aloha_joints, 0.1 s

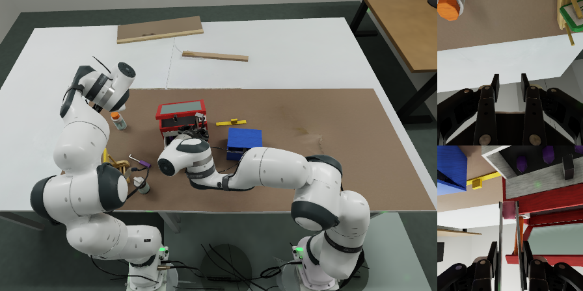R joints 56 21 7 -95 -67 109 -70, 487 140 241, 83 -25 -50, 31 95 4, 34. L joints 0 -3 5 -114 48 111 88, 547 614 279, 4 68 -73, -99 13 7, 33. Camera -143 49 1130, 51 0 -86, 0 -100 -1
[-0.008, -0.054, 0.083, -1.985, 0.829, 1.946, 1.529, 0.38, 0.969, 0.367, 0.127, -1.655, -1.171, 1.897, -1.214, 0.39]

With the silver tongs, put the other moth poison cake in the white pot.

[-0.008, -0.054, 0.083, -1.985, 0.829, 1.946, 1.529, 0.39, 0.964, 0.139, 0.129, -1.911, -1.136, 1.862, -1.156, 0.00]
